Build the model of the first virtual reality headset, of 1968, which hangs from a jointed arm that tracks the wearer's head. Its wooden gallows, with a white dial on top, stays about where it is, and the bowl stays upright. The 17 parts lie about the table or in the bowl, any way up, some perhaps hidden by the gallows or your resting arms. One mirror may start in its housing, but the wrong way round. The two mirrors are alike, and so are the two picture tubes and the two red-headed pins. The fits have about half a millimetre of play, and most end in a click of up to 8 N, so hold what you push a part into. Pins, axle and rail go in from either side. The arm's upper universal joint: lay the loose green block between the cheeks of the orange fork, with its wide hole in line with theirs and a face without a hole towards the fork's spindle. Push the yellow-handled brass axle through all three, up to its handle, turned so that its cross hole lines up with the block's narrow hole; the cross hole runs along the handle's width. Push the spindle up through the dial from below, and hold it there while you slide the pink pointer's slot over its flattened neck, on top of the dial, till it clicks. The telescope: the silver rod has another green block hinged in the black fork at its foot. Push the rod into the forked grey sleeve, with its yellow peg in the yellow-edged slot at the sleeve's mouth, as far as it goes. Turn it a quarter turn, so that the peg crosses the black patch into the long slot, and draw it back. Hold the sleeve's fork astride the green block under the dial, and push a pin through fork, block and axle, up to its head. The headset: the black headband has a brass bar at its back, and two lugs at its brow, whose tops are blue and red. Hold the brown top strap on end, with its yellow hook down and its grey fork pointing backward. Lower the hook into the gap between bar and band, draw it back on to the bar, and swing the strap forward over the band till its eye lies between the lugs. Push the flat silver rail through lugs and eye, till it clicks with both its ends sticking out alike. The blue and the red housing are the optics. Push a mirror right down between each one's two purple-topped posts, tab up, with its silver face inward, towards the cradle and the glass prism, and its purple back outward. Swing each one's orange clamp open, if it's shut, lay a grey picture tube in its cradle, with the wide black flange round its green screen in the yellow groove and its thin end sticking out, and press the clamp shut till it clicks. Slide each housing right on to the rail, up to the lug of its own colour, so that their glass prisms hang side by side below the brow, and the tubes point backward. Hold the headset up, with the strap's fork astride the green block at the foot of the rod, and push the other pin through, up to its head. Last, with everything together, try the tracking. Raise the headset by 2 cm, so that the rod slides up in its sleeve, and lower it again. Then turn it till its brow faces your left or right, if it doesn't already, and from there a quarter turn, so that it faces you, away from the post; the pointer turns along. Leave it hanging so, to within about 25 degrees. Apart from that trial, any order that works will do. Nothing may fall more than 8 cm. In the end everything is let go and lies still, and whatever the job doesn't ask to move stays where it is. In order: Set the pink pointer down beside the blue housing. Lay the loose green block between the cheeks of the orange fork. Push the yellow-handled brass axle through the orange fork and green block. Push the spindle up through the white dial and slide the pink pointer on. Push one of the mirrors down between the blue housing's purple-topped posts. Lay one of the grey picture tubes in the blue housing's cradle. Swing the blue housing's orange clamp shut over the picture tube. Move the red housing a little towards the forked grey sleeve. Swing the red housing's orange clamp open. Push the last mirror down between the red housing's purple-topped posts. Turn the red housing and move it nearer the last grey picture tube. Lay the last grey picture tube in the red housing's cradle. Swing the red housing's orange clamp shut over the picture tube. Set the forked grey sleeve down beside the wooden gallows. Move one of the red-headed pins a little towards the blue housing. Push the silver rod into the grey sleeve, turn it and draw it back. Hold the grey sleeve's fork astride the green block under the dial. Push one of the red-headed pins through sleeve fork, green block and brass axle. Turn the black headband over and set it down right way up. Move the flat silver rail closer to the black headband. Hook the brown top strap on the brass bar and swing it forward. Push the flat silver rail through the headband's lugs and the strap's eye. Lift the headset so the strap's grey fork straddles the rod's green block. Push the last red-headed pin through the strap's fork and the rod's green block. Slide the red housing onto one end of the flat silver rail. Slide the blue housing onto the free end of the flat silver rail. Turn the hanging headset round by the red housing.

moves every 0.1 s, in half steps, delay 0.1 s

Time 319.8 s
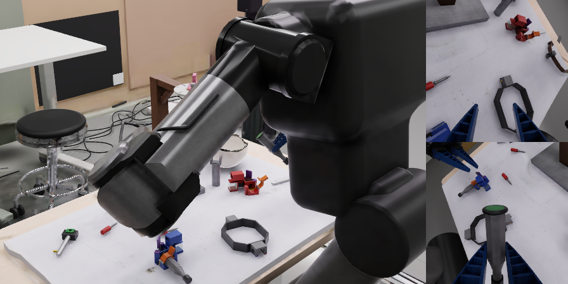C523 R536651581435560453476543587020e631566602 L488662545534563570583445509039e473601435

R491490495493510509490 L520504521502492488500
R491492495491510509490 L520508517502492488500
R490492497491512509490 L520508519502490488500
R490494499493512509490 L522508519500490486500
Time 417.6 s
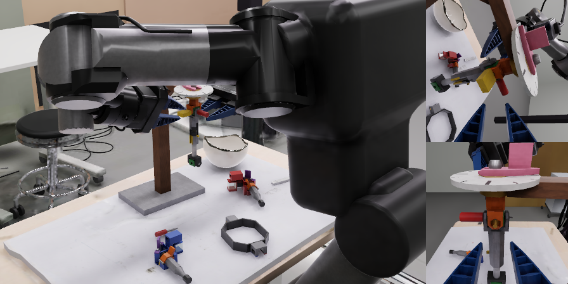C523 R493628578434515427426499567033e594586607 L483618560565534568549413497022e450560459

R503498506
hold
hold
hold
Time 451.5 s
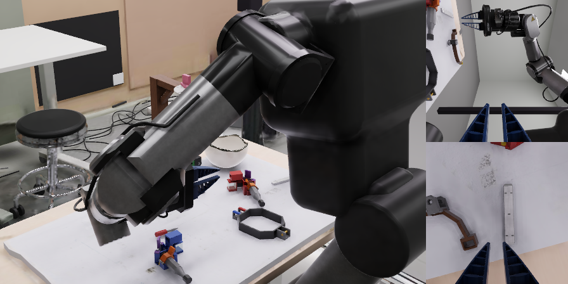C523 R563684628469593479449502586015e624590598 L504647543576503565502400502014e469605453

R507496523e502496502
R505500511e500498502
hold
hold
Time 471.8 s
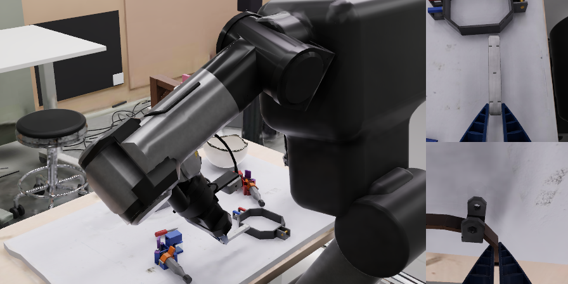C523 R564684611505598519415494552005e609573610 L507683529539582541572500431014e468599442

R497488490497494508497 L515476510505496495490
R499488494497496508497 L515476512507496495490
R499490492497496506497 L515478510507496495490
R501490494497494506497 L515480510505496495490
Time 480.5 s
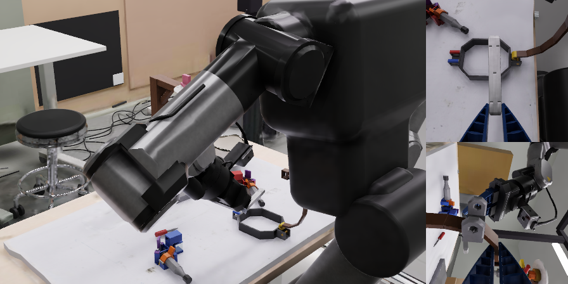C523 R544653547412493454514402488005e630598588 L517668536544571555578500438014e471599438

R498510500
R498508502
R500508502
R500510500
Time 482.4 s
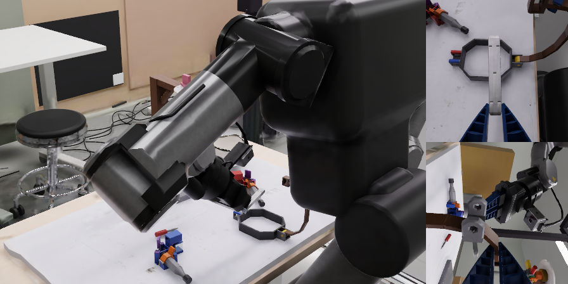C523 R544656546411495455510401491005e629600587 L517668536544571555578500438014e471599438

R479502520484500482496
R479504522484500482496
R481504520486500482496
R481506520486500480496
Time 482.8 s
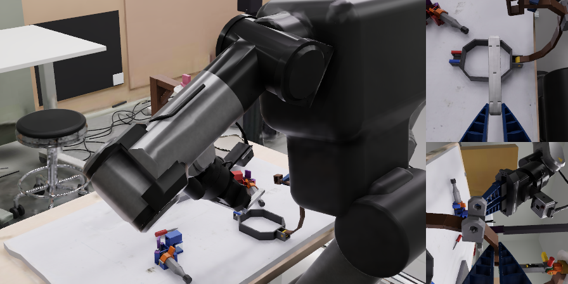C523 R539656551411502455496400505005e627596592 L517668536544571555578500438014e471599438

R481506522486500480496
R481506522486500482496
R481508520486500484496
R482508518488500484496
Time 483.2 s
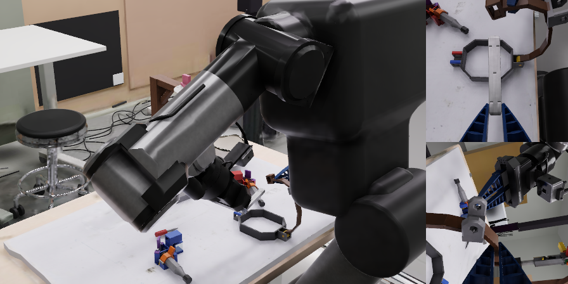C523 R536657554411508454484402515005e626593595 L517668536544571555578500438014e471599438

R484508516490500485496
R486506514491500489496
R488506513491500489496
R488508513491500489496
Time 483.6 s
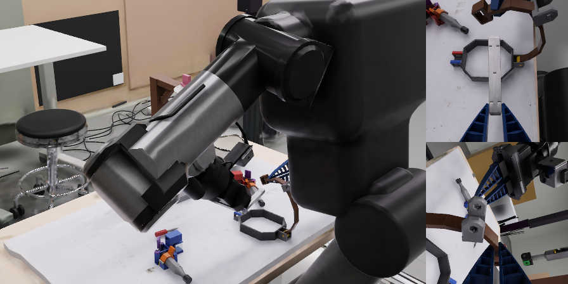C523 R532659557413513453473407523005e623591598 L517668536544571555578500438014e471599438

R490508513493500491496
R491508511495502491496
R491508509495502491496
R493504507493500493496
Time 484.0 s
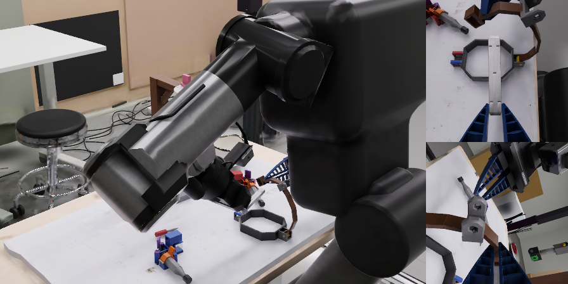C523 R530660558413516453468410528005e621591599 L517668536544571555578500438014e471599438

R495504509497500496496
R495504507497500496496
R493506505495500493496
R493506507495500493496
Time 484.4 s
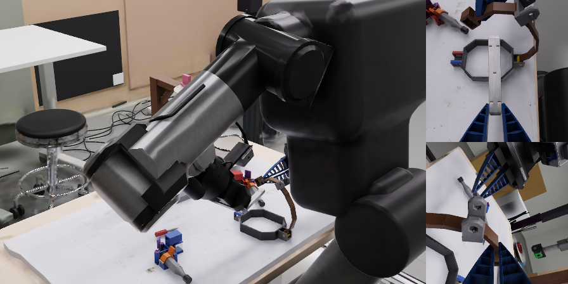C523 R529661560414518452464412532005e620590600 L517668536544571555578500438014e471599438

R493506507497500494496
R493506507497500494496
R493506507495500493496
R493506509495502495496
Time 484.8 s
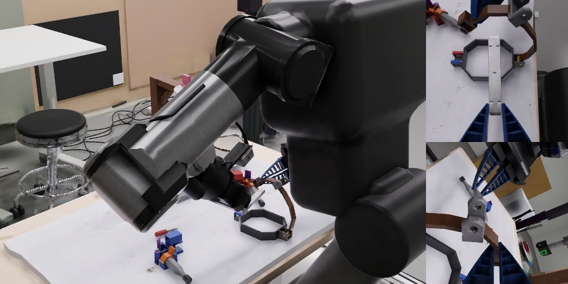C523 R528662561415520451460415534005e618590601 L517668536544571555578500438014e471599438

R491506507495502495496
R493506505495500493496
R495504505
R498502504
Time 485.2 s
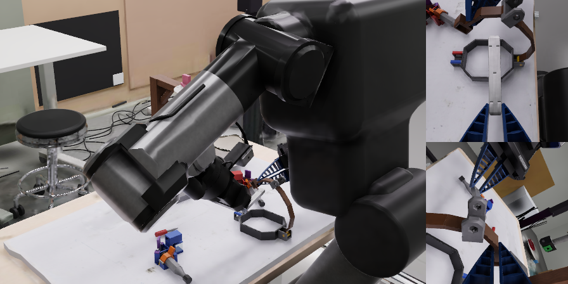C523 R527663562416521451457418537005e617589601 L517668536544571555578500438014e471599438

hold
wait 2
R498504502498500498496
R496506503495500495496
R495508505495500493496
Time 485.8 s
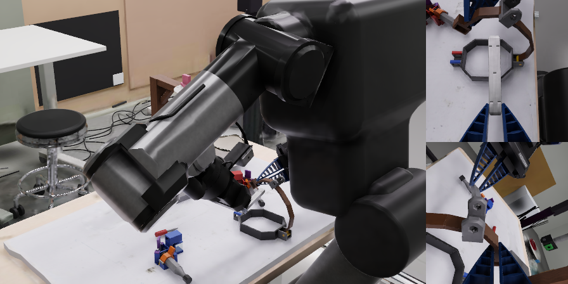C523 R526664562416522450456419539005e616589602 L517668536544571555578500438014e471599438

R495506505497500494496
R494508503497500494496
R494508503495500495496
R493506505495500495496
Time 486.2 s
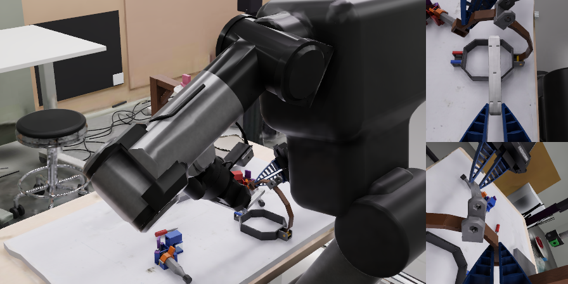C523 R526665563417524450453422541005e614589602 L517668536544571555578500438014e471599438

R495506505495500495496
R496506503495500495496
R496506503495498495496
R494506503495498493496
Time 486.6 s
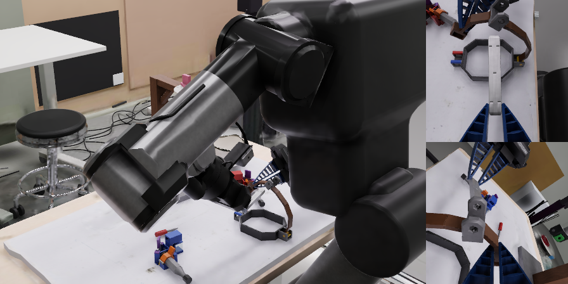C523 R525667564418525448449427545005e612589603 L517668536544571555578500438014e471599438

R493506505497500494496
R494506503497500496496
R494508503495500495496
R494508503495500493496
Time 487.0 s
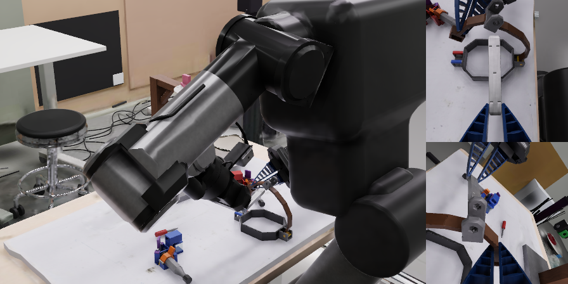C523 R523668565419527447446430547005e610589604 L517668536544571555578500438014e471599438

R496506503497500496496
R496506503497500496496
R496508503495500493496
R496508503495500493496
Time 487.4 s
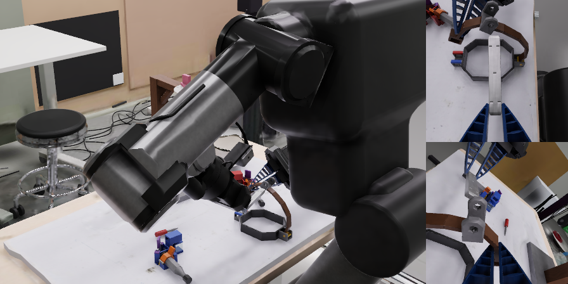C523 R523669566421529447443435550005e608590604 L517668536544571555578500438014e471599438

R496508503495498495496
R496508503495498495496
R493506505495500495496e501508496
R494506503495500495496e502508496
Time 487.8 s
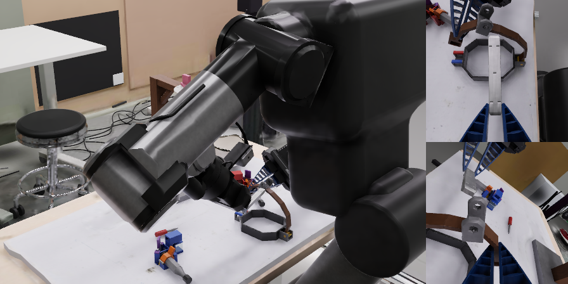C523 R522671566422530445440439551005e606590604 L517668536544571555578500438014e471599438

R493506505497502496496
R496508503497500496496
R495508505495500493496
R496508503495500493496
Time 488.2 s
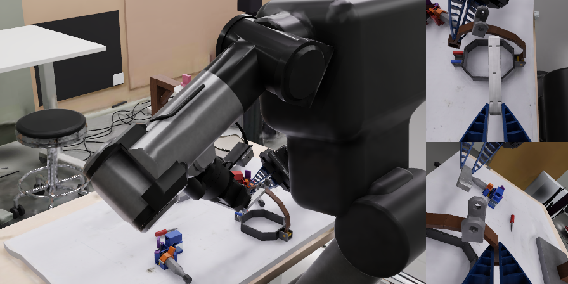C523 R521673567423531444438443554005e605591604 L517668536544571555578500438014e471599438

R494506503497500496496
R496506501495500495496
R496508503495500495496
R496508503495500495496
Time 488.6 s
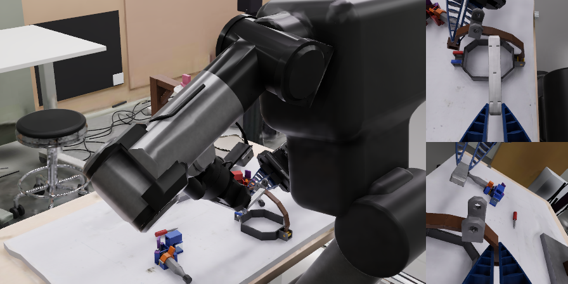C523 R520674568424533443435448556005e602592604 L517668536544571555578500438014e471599438

R496508501495500495496
R496508501495500495496
R496508501495498493496
R496508503497498494496
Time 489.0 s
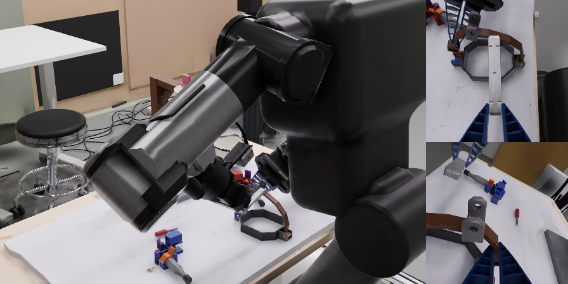C523 R520676568426534442433454558005e600593603 L517668536544571555578500438014e471599438

R496506503497500496496e499508496
R496506501495500495496e501510494
R494508503495502495496
R494508503495500495496
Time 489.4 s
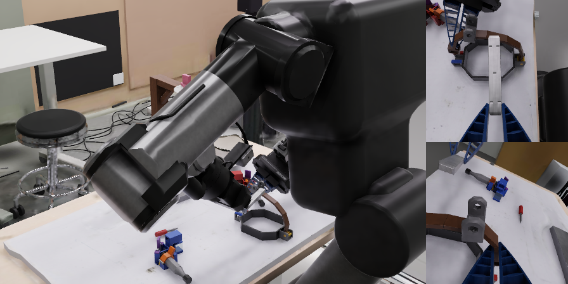C523 R519678569428535440431458559005e599594603 L517668536544571555578500438014e471599438

R496506503495500495496
R498504504
hold
hold
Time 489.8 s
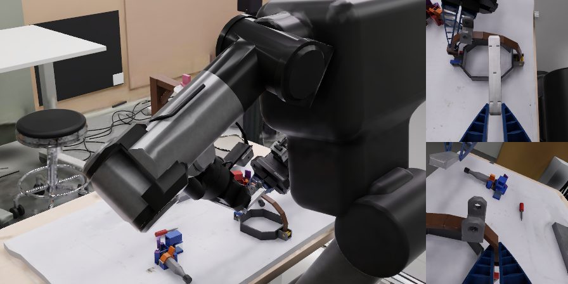C523 R518679570428535440430461560005e597595602 L517668536544571555578500438014e471599438

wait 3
R500500498
R498504500498498498496
R498508500497498496496
R498506502
R500506502498500498496
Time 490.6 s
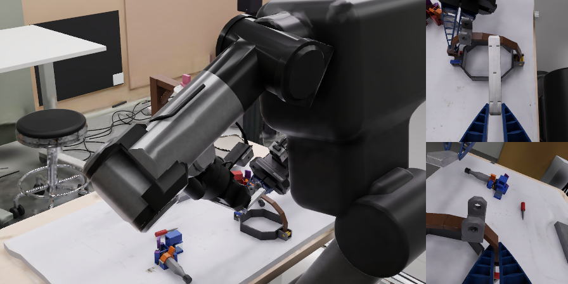C523 R518680570429535439429464560005e595595602 L517668536544571555578500438014e471599438

R498508502497500496496
R498506502
R498506502497500496496
R500508502495500493496
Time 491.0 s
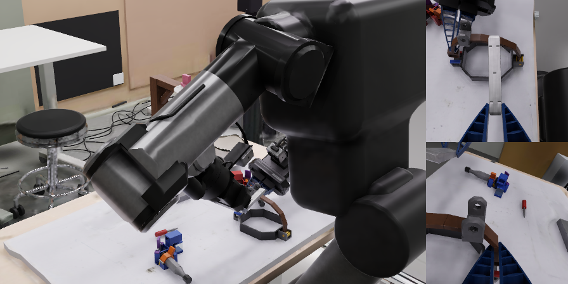C523 R518681570430536438428468562005e594596601 L517668536544571555578500438014e471599438

R498506500
R498506500498500498496
R498508502497500496496
R500508502
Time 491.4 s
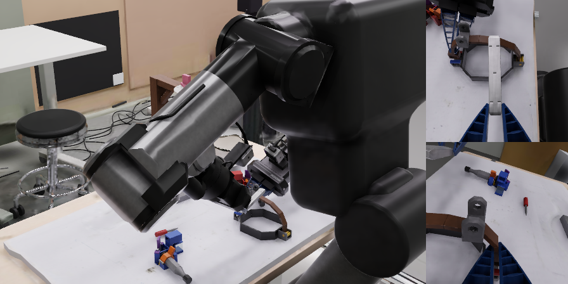C523 R517683570431536437427472563005e592597600 L517668536544571555578500438014e471599438

R500508502497500496496
R500508500495500495496
R498508500
R498508502497500496496
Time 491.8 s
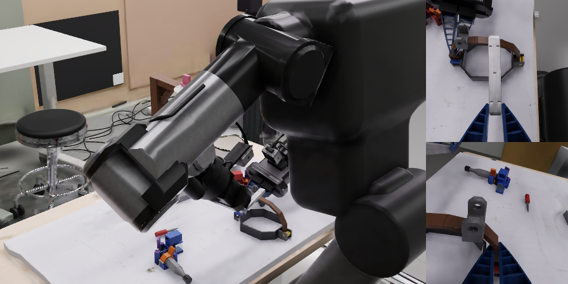C523 R517684570432536436427475563005e590599599 L517668536544571555578500438014e471599438

R500510502495500493496
R500508500
R500508500497500496496
R500510500495500493496
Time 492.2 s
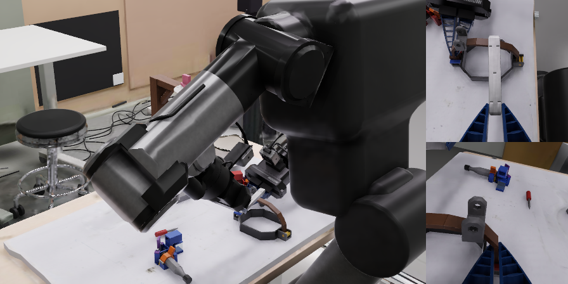C523 R517685571433537435426479564005e588600598 L517668536544571555578500438014e471599438

R500508500
hold
hold
hold
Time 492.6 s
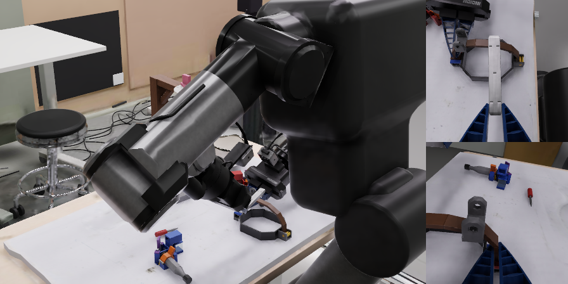C523 R517686571434537434426482564005e587601597 L517668536544571555578500438014e471600438

hold
L491508507499500504490e503508504
L468530526499502510490e511526522
L439552549496502518490e520548545
L425566565493500519490e530560564
L429570567490500517490e538564578
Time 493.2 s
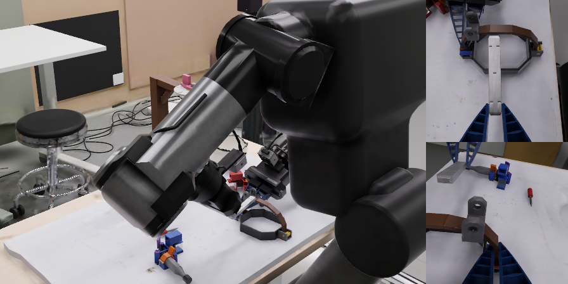C523 R517687571434537434426482564005e587601597 L507678544537577552577506436014e475608446

L446568556485500510490e544560584
L472556543483502504490e544548580
L492542529484502498490e538534565
L502524518490502497490e525518543
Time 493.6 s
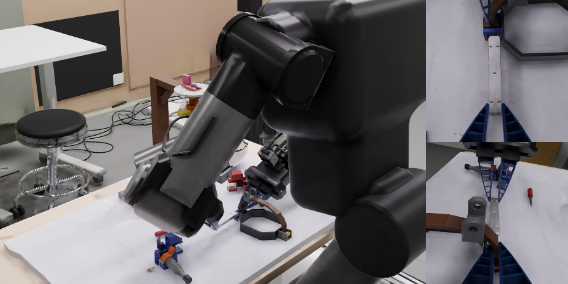C523 R517687571434537434426482564005e587601597 L501690552535584541575501434014e482617459

L499508508e508506517
L496502501
hold
hold
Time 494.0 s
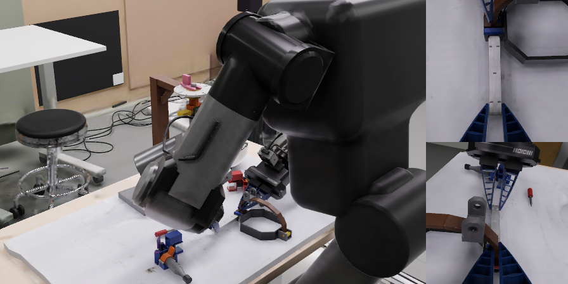C523 R517687571434537434426482564005e587601597 L501691553536584540575500434014e485619463

hold
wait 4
L499502496
L497502494
L497502492
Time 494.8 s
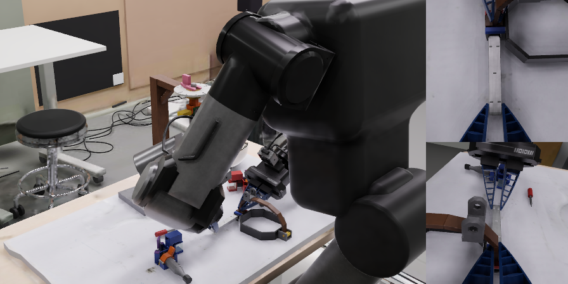C523 R517687571434537434426482564005e587601597 L501691553536584540575500434014e484619463

L502500496
L506500503
L509500505
L509500507
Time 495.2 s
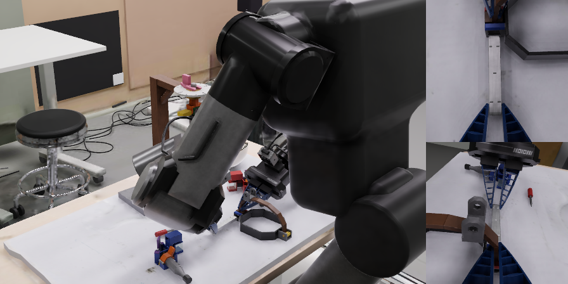C523 R517687571434537434426482564005e587601597 L501692553535584540575500434014e484619463

L507500505
L507500505
L507500505
L509500507
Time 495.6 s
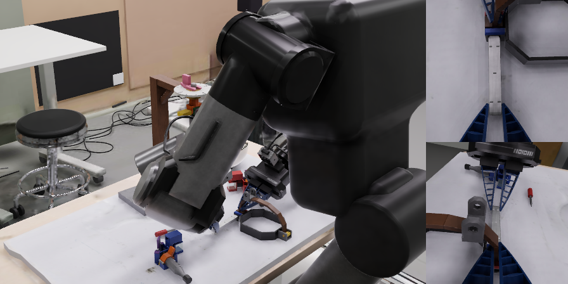C523 R517687571434537434426482564005e587601597 L502692554535584540575500434014e485619463

L509500507
L511500507
L511500507
L509500507
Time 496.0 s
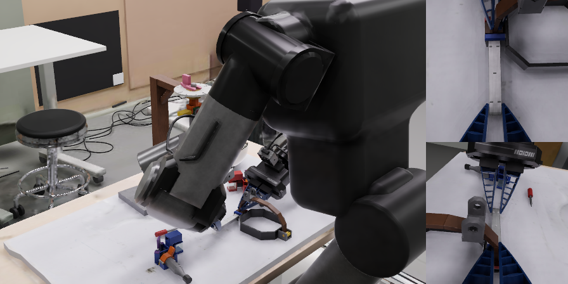C523 R517686571434537434426482564005e587601597 L503691555535584540575500434014e485620465

L509500507
L509500507
L509500507
L509500507
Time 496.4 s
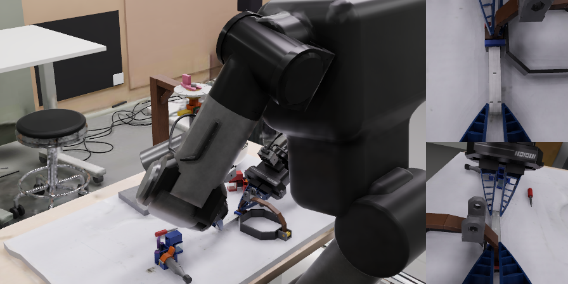C523 R517686571434537434426482564005e587601597 L504692556535585540575500434014e486620466

L511498509
L511498509
L511498509
L513498510
